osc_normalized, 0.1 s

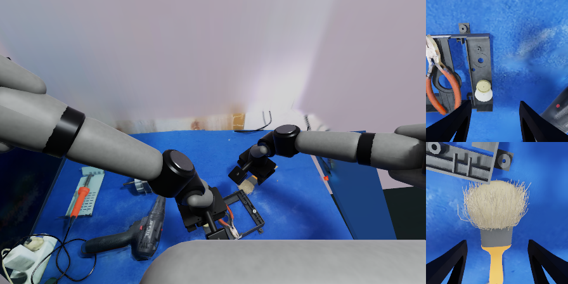R 472 -78 36, 0 0 -100, 75 66 0, 61. L 286 87 105, -2 2 -100, -42 91 2, 47. Base. Camera 62 61 643, 69 0 -73, 0 -100 0

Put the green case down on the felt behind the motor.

[-0.006, 0.001, -0.018, 0.001, 0.004, 0.002, -0.38, 0.000, 0.000, 0.000, 0.000, 0.000, 0.000, -0.03, 0.000, 0.000, 0.000]
